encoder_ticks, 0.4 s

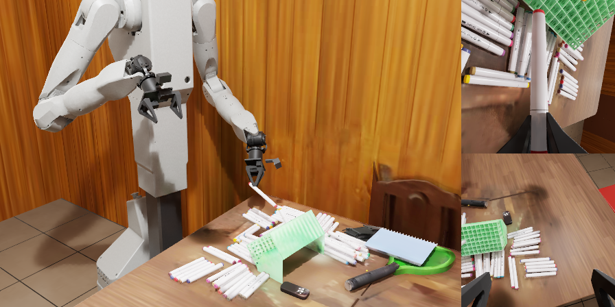R joints 14 -31 10 142 -68 -54 -60, 439 -212 522, 78 1 -63, 0 -100 -2, 89. L joints -20 21 -9 -98 85 33 -16, 427 169 180, 56 -51 -65, 34 -58 74, 13. Torso joints -37. Base. Head 8 66. Camera 1685 -935 920, -74 58 -34, 62 79 0
2202,1696,2159,3659,1269,1429,1371,89,1821,2287,1943,937,3012,2425,1871,13,-37,0,0,2048,2141,2803

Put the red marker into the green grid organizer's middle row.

2202,1696,2159,3659,1269,1429,1371,89,1848,2223,2005,931,3220,2463,1713,0,-37,0,0,2048,2141,2803
